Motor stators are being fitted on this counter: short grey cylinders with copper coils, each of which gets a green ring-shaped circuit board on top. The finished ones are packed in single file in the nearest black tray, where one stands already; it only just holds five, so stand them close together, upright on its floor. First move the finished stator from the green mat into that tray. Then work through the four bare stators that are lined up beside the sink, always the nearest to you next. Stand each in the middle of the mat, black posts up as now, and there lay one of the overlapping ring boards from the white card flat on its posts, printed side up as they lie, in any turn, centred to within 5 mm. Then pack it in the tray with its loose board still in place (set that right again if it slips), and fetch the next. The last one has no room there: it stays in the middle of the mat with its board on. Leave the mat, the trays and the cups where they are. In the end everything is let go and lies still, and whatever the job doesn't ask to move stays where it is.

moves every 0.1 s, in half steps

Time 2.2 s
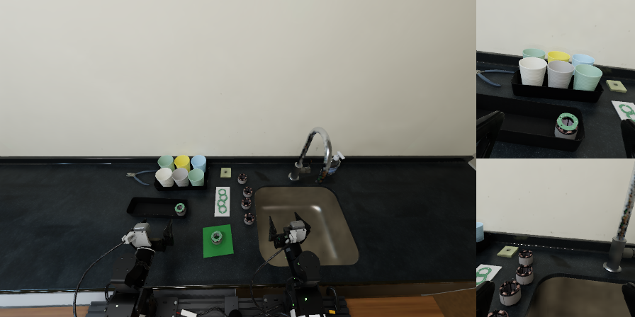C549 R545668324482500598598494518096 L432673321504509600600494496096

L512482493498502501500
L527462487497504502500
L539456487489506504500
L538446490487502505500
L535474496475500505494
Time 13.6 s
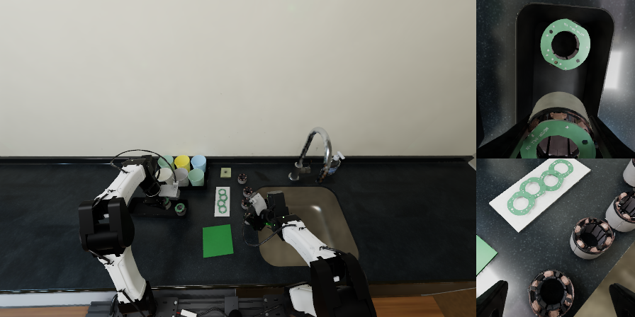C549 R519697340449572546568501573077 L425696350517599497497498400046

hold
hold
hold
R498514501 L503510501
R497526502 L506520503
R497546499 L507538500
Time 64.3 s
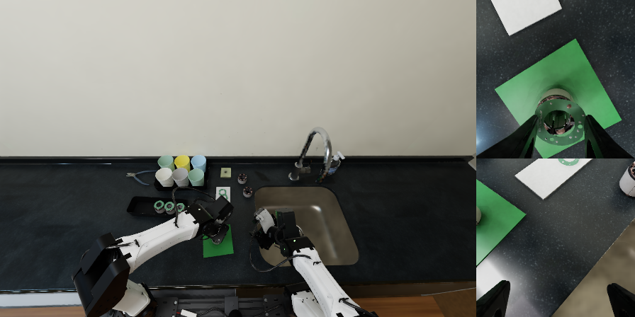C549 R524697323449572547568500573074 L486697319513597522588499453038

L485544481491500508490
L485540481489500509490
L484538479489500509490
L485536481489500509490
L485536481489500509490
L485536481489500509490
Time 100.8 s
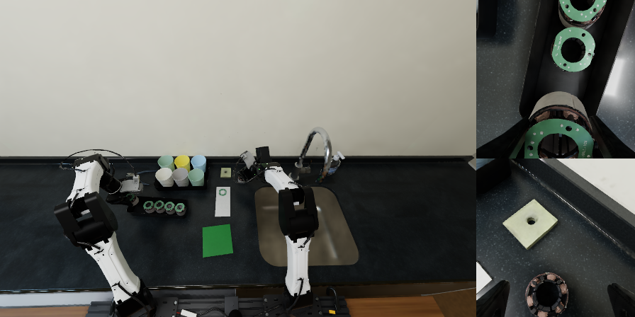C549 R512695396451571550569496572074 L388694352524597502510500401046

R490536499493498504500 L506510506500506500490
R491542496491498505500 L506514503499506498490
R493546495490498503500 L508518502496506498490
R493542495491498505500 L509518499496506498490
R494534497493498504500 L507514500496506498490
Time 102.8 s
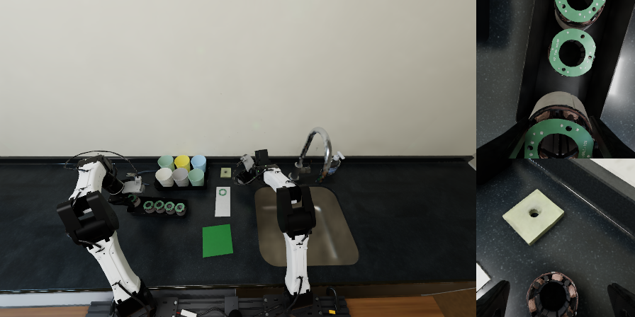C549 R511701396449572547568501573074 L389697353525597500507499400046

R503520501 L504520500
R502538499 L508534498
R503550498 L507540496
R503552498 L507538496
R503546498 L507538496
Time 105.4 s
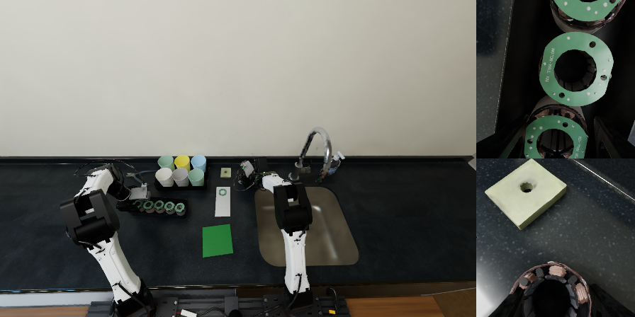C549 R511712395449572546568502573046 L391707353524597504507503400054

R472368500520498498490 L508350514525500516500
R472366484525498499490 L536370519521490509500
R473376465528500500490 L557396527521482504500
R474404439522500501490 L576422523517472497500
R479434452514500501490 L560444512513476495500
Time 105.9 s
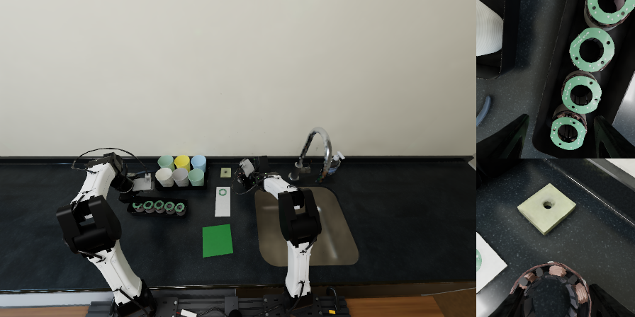C549 R510700388450570551568496573046 L401692356521597514513511402054

R481452446510500501490 L557458507508472493500
R483456438510502501490 L559464506506468494500
R480454421511502503490 L570466506506462494500
R477446448514500504490 L553462504507470496500
R478448450514500504490 L550460503506468494500
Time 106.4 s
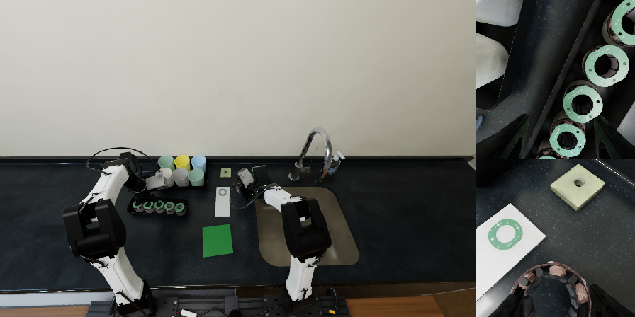C549 R508701374451571550568496573046 L414692357522596517530510405054

R481454442512502505490 L553464504506466494500
R479462422509502504490 L565466504506462494500
R479458447509500504490 L552464502505470497500
R476458449512502505490 L548462503505468497500
R474462443512502505490 L549464504505464497500
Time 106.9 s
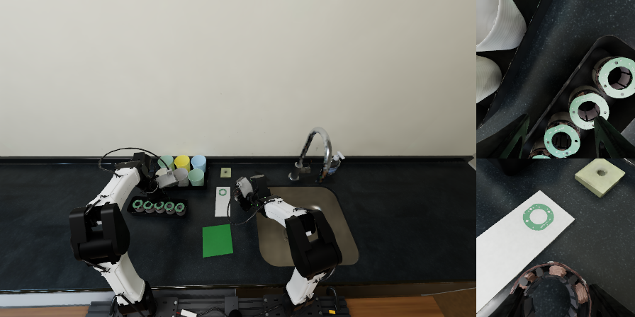C549 R507700362450570551568495573046 L425692358523595520545508411054

R468466424509502504490 L559466506505462497500
R473464449509502504490 L543466503503468498500
R470462452510504506490 L541466504503466498500
R466466448510506506490 L544466505506464499500
R458468432508504507490 L559466506506462499500
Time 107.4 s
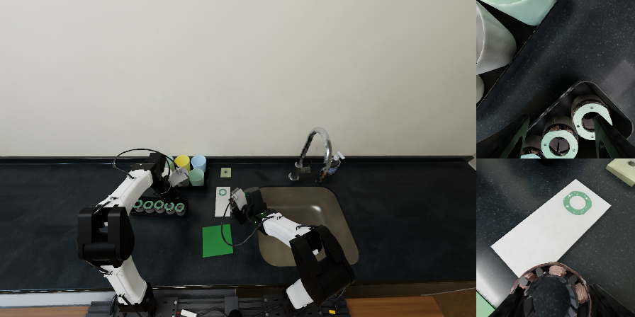C549 R501700346450570550567495574046 L439692359522595522562504421054

R466468453508504507490 L543464503506468499500
R466466457508506507490 L540464505506466499500
R460468454508508507490 L541464507506464499500
R450470437508506509490 L553464509505460497500
R462468455508508509490 L541464507506468499500
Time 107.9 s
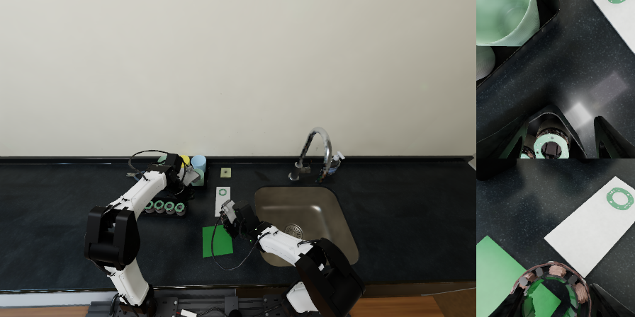C549 R492700332447570549565497576046 L451692359520595523574500433054

R469468467507510508490 L545464511506462499500
R471468473508510507490 L554466518506458499500
R470472471508508507490 L559466519507458496500
R469474470507508508490 L563468533507454496500
R471472473507510508490 L563474545507450496500
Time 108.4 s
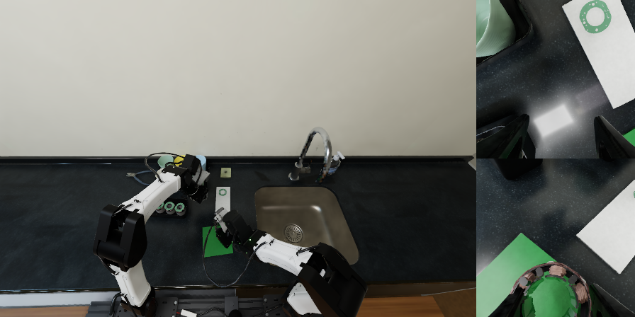C549 R486700324448570548566498575046 L465692359518595524586497450054

R473468476508508509490 L556478546505454497500
R478470482508508509490 L556482549505452497500
R481472488508508507490 L556482558505450497500
R483472491508508507490 L549482553506454499500
R487476494506508506490 L548488555505454497500
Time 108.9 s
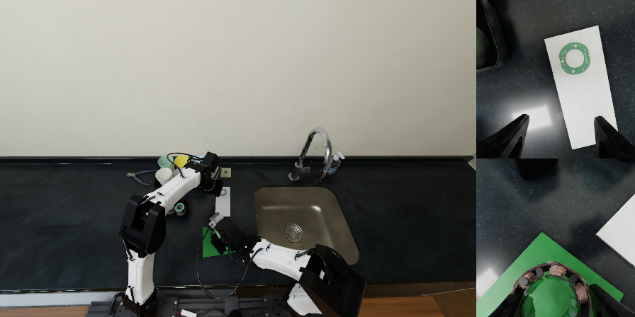C549 R482700319448570549567498575046 L479695366514596525596493473054

R491482496506506506490 L548490560505452497500
R492484498506506506490 L542488561506456499500
R498494497502504503490 L537492553504460500500
R501504497501504502490 L531492549506462499500
R503508498500504500490 L511500540507472505500
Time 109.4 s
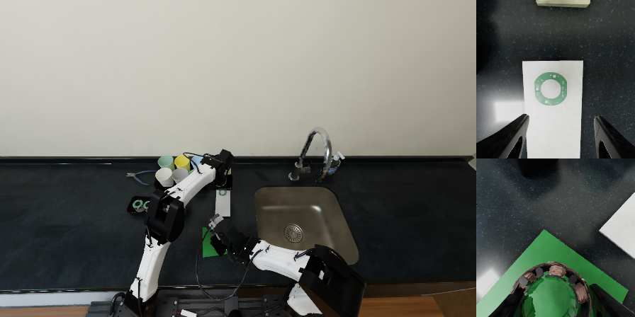C549 R482701318448571548568499574046 L489700374509596525600491496054

R503510498 L494506526507480508500
R502506499501502502490 L485506518505488513500
R501500502 L484498516506492510500
R498498501501502502490 L487494517508494509500
R498496501 L488490516508496509500
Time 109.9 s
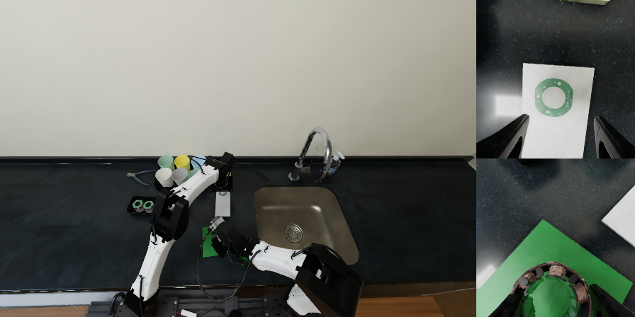C549 R483704318449572548568499574046 L488705375504597524600495502054

R498498501 L487494514507498508500
R499498503 L489498513505498509500
R501500502501502502490 L488500511505498509500
R498498501 L488502511505498509500
R498496501 L489496513507498508500
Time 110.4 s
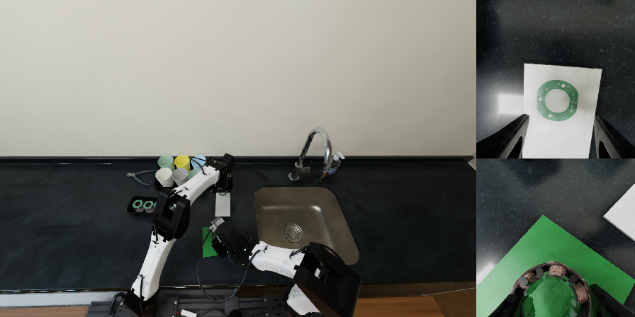C549 R483705317450573547568499574046 L488708375503597522600497502054

R498494501 L491492512507498508500
R497494502 L490490510507498508500
R495492503 L490490510506498506500
R495490503 L490490510506498506500
R498492504 L492490509506498506500
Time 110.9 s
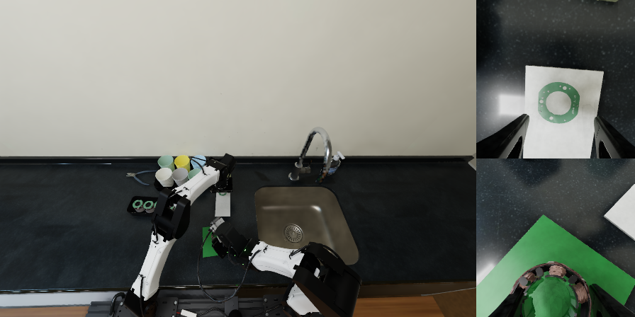C549 R483706317450573547568499574046 L487708375501597523600498503054

R499494503 L492490509506498506500
R499494503 L495490507
R501496502 L499490505
R501496502 L503490505
R501496502 L505492504
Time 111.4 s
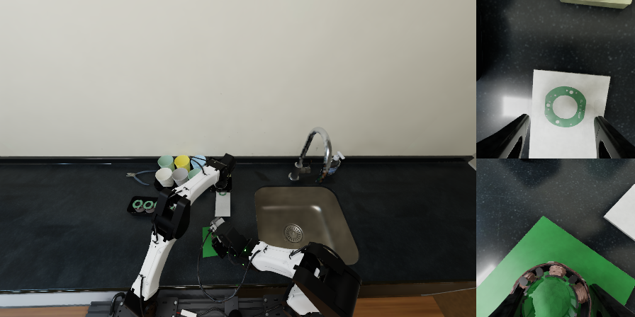C549 R483705317449572547568500573046 L486708376499597525600501503054

R499494503 L505492504
R501496502 L503496501
R501494502
R499496503
R499496503
R498496501
R498496501
R495502499 L502510499
R490508494503498498490 L503520498
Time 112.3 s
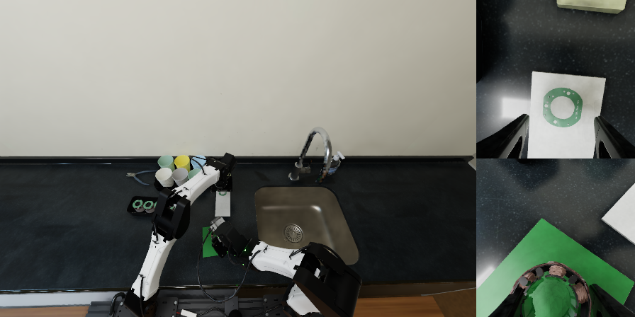C549 R483705318449572548568499573046 L486707376499597526600500503054

R490518494 L503528498
R495530491 L502536496
R501540490496498493490 L498542489
R503542489495498491490 L495540487494500501500
R502538492494498494490 L495540487494500501495
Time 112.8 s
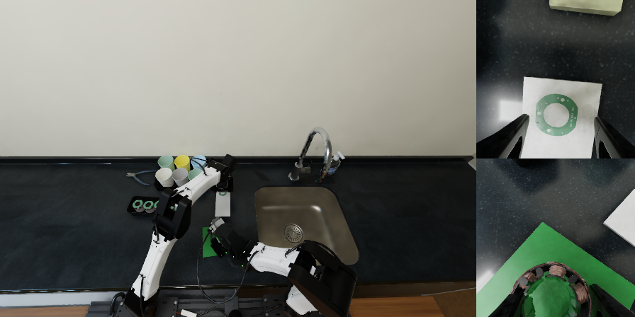C549 R482706318448569550569498573046 L488709378500596527600499503054

R503536494493498495490 L496538489496500500495
R507538496493500495490 L495540487
R506534494493500495490 L494534485494500501500
R505530493493498495490 L495528487494500501500
R502524492494498497490 L494524490
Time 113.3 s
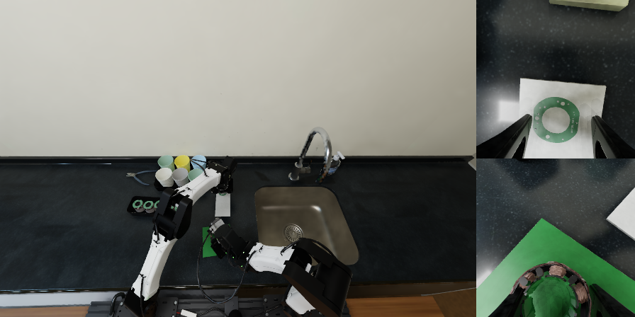C549 R482708318449570550569499573046 L488712377500596528600499503050

R502522492494498497490 L496522489
R504524491493498495490 L496522489
R504524491493498495490 L494522490
R503520494494498497490 L497518490
R501512495 L497510495
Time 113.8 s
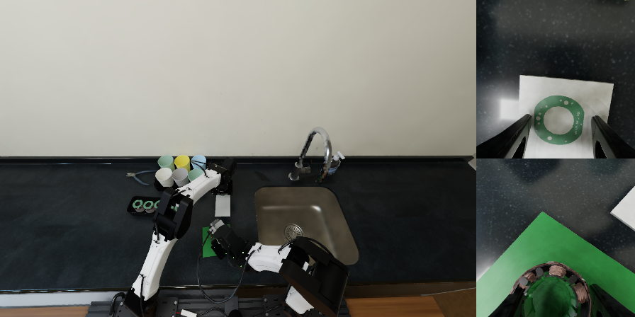C549 R482711318449571548568499573046 L487714376499597526600500503050

R501506497 L498506497
L498506497
L498506497
L498506497
L498506497
L498506497
L498506497
L498506497
L498506497
L498504497
R500500500500500500529 L498504497498500501481
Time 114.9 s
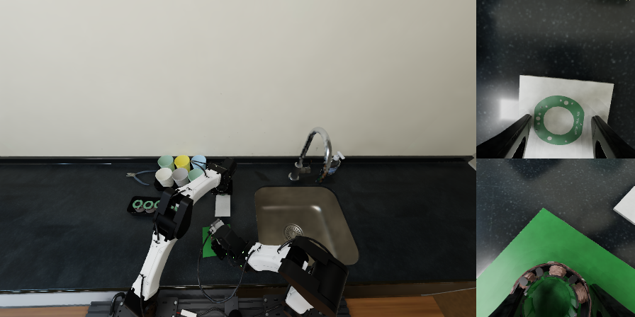C549 R482711317449572548568500573050 L487714377499596526600500503045

R500500500500500500529 L498506497498500501481
R500500500500500500520 L500506496498500501491
L500506496497500499493
L500504496497500499493
L498504497497500499493
L500504496
L500504496
L498504497
L500504496
L500504496
L501504497
L500504496
L501504497
L500504496
L501504497
L498504497
L501504497
L500504496
R494478506505500504500 L503486501502502499490
R485458511508500509500 L504466507505500497490
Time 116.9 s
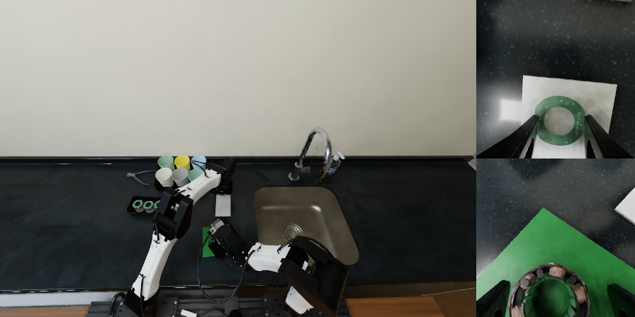C549 R482711317449572548568500573074 L487714377499596527600500504038

R491442501509500508500 L504466507505500497490
R497432490513500506500 L504468507505502497490
R527416482513500506500 L506442510510500494490
R555412475513500506500 L508414514516500491490
R573430486510500506500 L513404506514504488490
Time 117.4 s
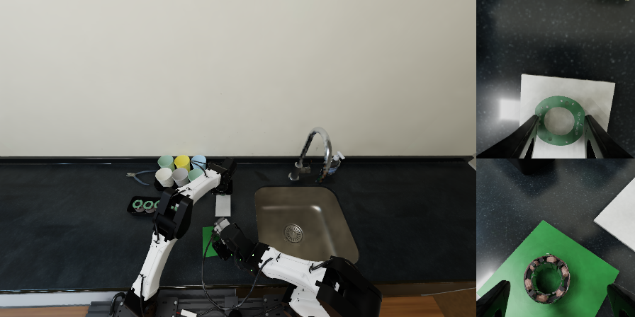C549 R488697315447567552569499572074 L487713376500597526600499503038

R581460500507498500500 L514392501513508486490
R584484505503496494500 L516386500513512486490
R580494507502490492500 L511384480515516489490
R571492512503488494500 L505384460517520493490
R568496514503486494500 L503382445520524495490
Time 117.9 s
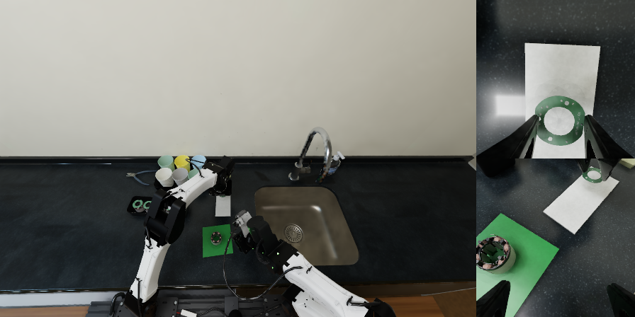C549 R507691320452567556574497567074 L488705368507597523600494498038

R563500510503482494500 L508390442522528494490
R559496510503482494500 L507406436520528495490
R554494510504480495500 L504422431517528497490
R525488504505480497500 L505434460517520497490
R509482504507480500500 L508436461517520497490
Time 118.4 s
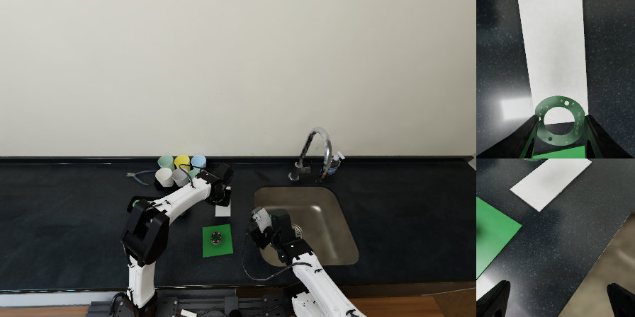C549 R522693323454570554573495568074 L488698353511596524598492484038

R503482505505482501500 L504436451519522496490
R511482512504488500500 L501434433517526497490
R503482510504488500500 L506432462519520496490
R498488504503488501500 L507436464520520495490
R493498500499490503500 L504446451519522496490
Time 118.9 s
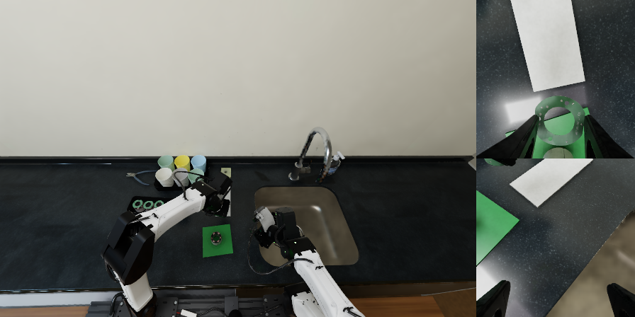C549 R524693324452571552570496571074 L487695340514596523596493473038

R494506497498492504500 L501450430515526498490
R492502498498494504500 L507444459518520495490
R494508497498494504500 L506448462518518495490
R494514494497494502500 L504456451516520496490
R495520491495494503500 L503458436516522496490
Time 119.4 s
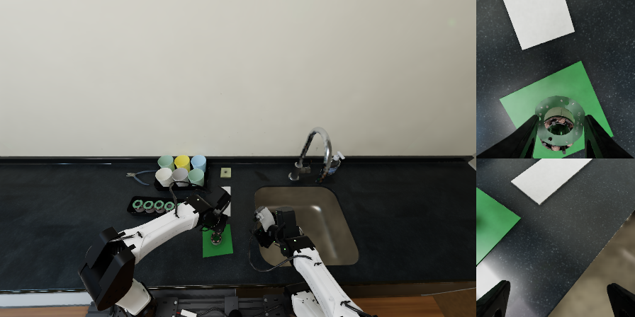C549 R524695324451571550570499571074 L486695324516596521592493461038

R496518489495494503500 L505454465518518495490
R496516489497494502500 L506458478516514496490
R496512489498494501500 L504466479514514497490
R494510490 L504470484514512497490
R496510489 L502474499515508498490
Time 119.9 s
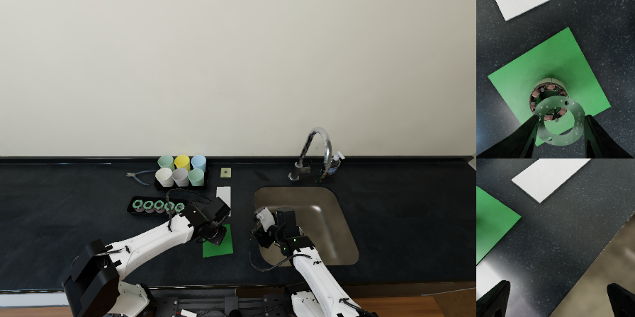C549 R524696324450571549570500572074 L486695316517596520589493455038

R496510489 L499480514514504501490
R495508491 L496486516514502504490
R497504495 L498484520514502504490
L498488520514502504490
L497490518512502505490
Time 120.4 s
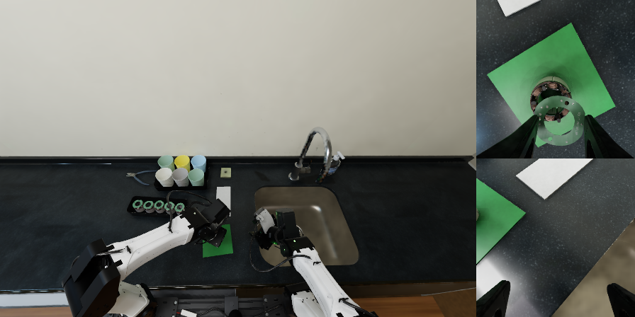C549 R524697323449572547568501573074 L485697315516597520589495455038

L496494516512502505490
L497494518512502505490
L497492518512502505490
L499486519512502505490
L500480521514502504490
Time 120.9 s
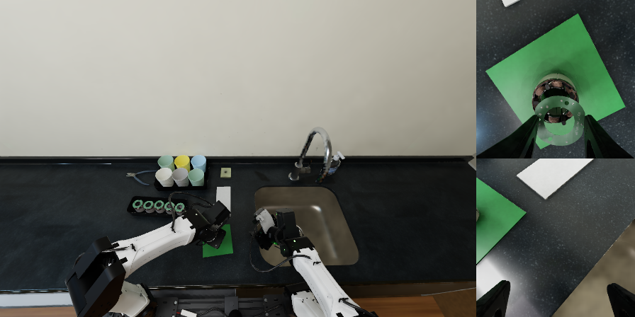C549 R524697322449572547568501573074 L484700315513597519589496455038

L503476521514504501490
L503476521514504501490
L505476520514504501490
L502476520514504501490
L504476519512502500490
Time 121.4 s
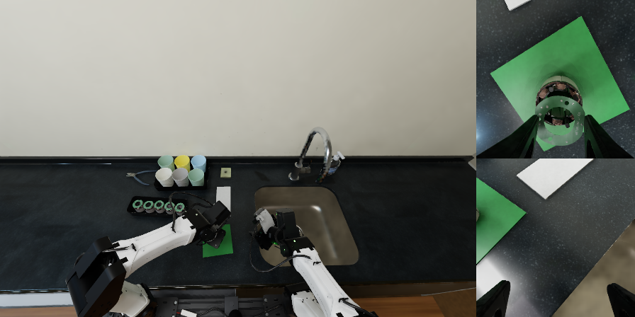C549 R524697322449572547568501573074 L483700315512597521589499454038

L506476515510502497490
L507478512507502496490
L510478510506500494490
L510482510504500495490
L507488505
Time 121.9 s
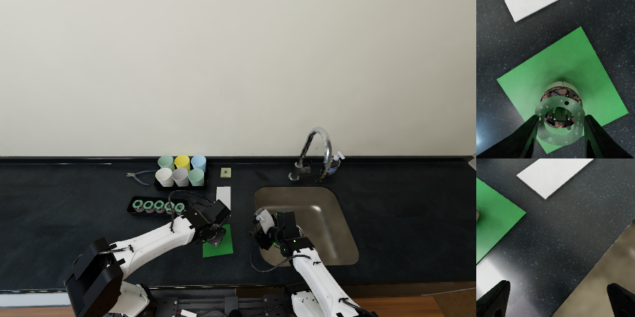C549 R524697322449572547568501573074 L484698317512596524588500453038

L504494502
hold
hold
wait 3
L498508497
L496514493
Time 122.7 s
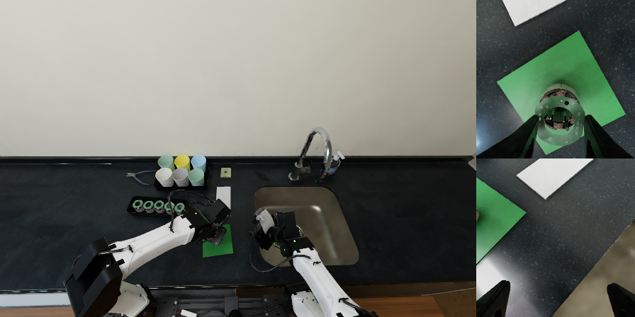C549 R524697322449572547568501573074 L484697318513596525588500453038

L496514493
L492522491
L490528487
L489536485
L486538483496500505490
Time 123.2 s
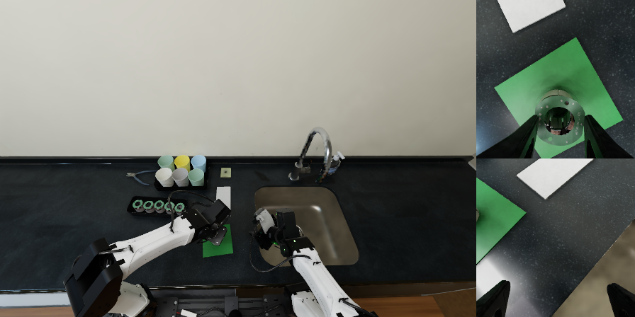C549 R524697322449572547568501573074 L485698319515595527588499453038

L486540483494500506490
L486536483494500506490
L486530483494500506490
L486530483494500506490
L486530483494500506490
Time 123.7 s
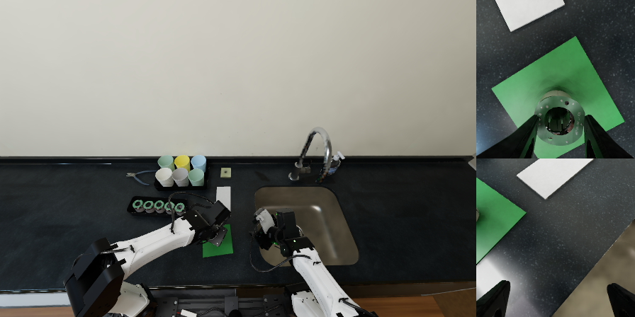C549 R524697322449572547568501573074 L485699318516595527588499453038

L485528486494500506490
L485526486494498506490
L489520488494498506490
L493514492
L495510496
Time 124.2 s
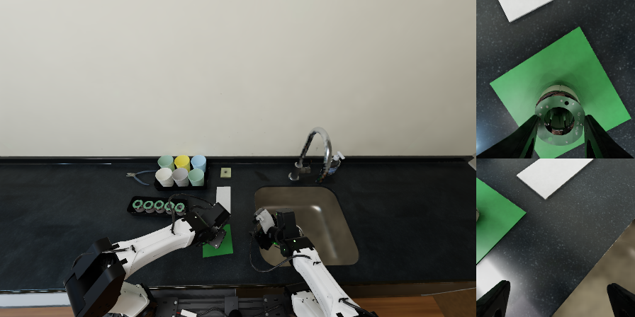C549 R524697322449572547568501573074 L484701317514596525588499453038

L495510496
L496508498
L497506499
hold
hold
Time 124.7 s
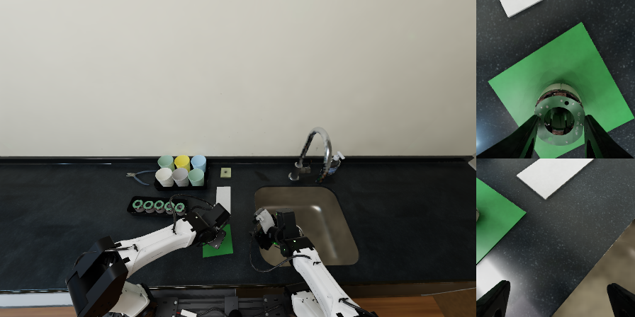C549 R524697322449572547568501573074 L484702317513596524588500453038

hold
hold
L500500500500500500530
L500500500500500500530
L500500500500500500518
hold
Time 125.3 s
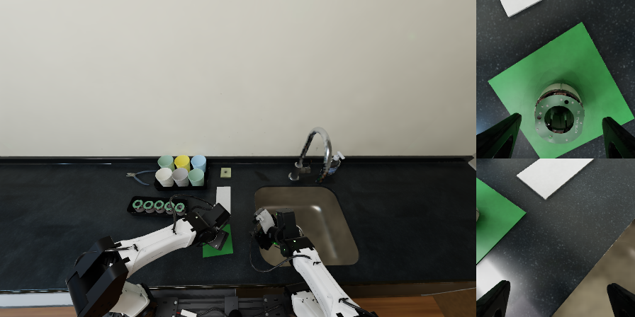C549 R524697322449572547568501573074 L484702317513596524589500453067

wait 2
L505480504504500495500
L507462508508500491500
L509442508508500491500
L511422512510500490500
L516394516512500489500
L520372519514500485500
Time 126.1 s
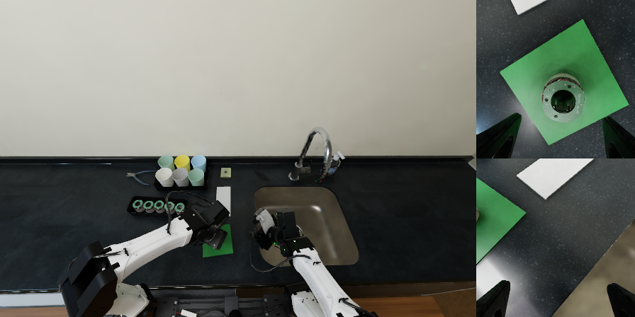C549 R524697322449572547568501573074 L482697315512597523589500453067

L517386518514500485500
L516410516514500488500
L510456510508502493500
L509482508504502495500
L509492508502502496500
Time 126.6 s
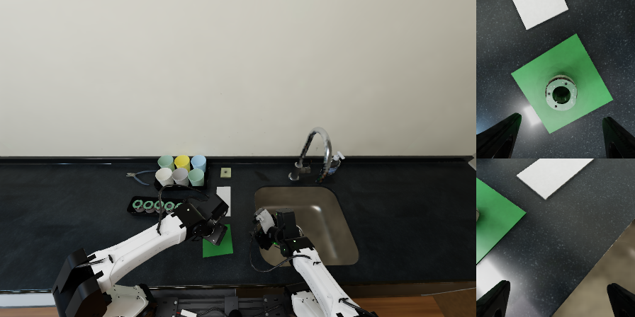C549 R524697322449572547568501573074 L483686316514596525589499454067

L508496507
L508500507502502499500
L507506505
L507510505500502500500
L504512502498502501500
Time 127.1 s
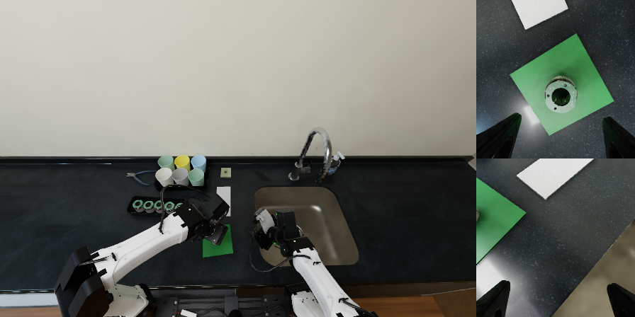C549 R524697322449572547568500573074 L483687316513596525589500454067

L503514501
L503508501
L504502502
L505500504
L505500504
L505498504
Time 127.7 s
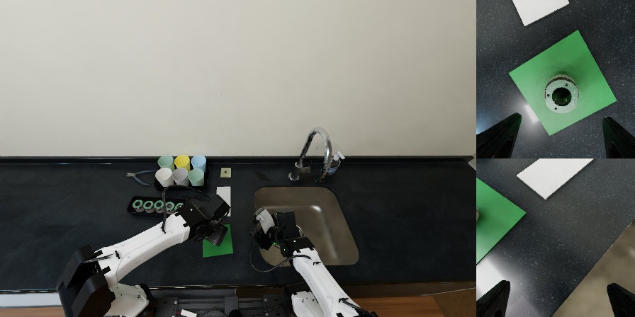C549 R524697322449572547568500573074 L483688316512596524589500454067

L504500502
L504500502
hold
hold
hold
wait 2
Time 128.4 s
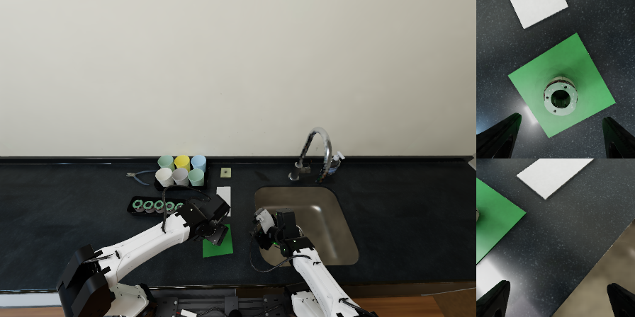C549 R524697322449572547568500573074 L483688317513596524588500453067

hold
hold
hold
hold
hold
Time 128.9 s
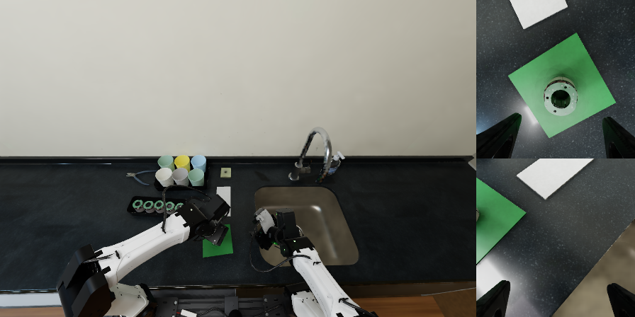C549 R524697322449572547568500573074 L483688317513596524588500453067

hold
hold
hold
hold
hold
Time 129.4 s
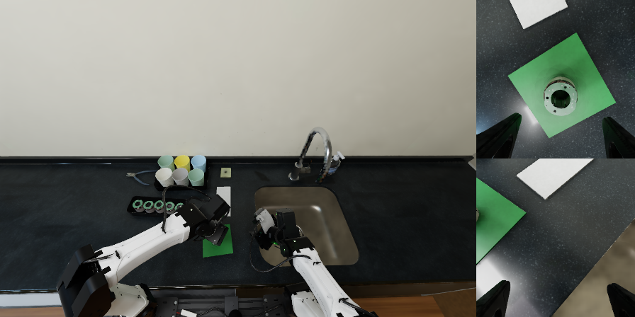C549 R524697322449572547568500573074 L483688317513596524588500453067

done
